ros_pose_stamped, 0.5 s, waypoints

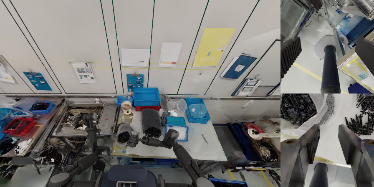R 414 22 195, 46 4 -88, 18 -98 6, 29. L 448 411 161, -6 -2 -100, 64 -77 -3, 74. Camera -49 -49 1315, 70 1 -71, 2 -100 1
right_pose: {position: {x: 0.4142, y: 0.0220, z: 0.1952}, orientation: {x: 0.966, y: 0.095, z: 0.240, w: 0.005}}
right_gripper: {position: 0.0288}
left_pose: {position: {x: 0.4483, y: 0.4106, z: 0.1615}, orientation: {x: -0.939, y: -0.342, z: 0.032, w: 0.003}}
left_gripper: {position: 0.0740}

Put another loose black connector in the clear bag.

right_pose: {position: {x: 0.4833, y: -0.1266, z: 0.0612}, orientation: {x: 0.981, y: -0.012, z: 0.193, w: 0.003}}
right_gripper: {position: 0.0314}
left_pose: {position: {x: 0.4475, y: 0.4111, z: 0.1608}, orientation: {x: -0.939, y: -0.342, z: 0.030, w: 0.003}}
